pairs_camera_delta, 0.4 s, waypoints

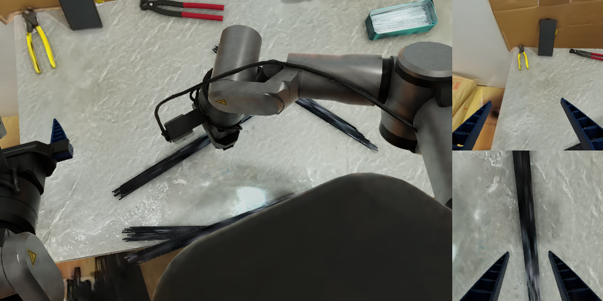R -31 -38 867, -17 31 93, -48 -86 20, 57. L -337 -28 667, -25 -63 74, 96 -27 10, 101. Camera 877, 0 -22 -97

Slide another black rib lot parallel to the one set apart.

R: position x=-17 y=+9 z=+11 rotation rx=-0.1 ry=-1.4 rz=-3.3 grip=+1
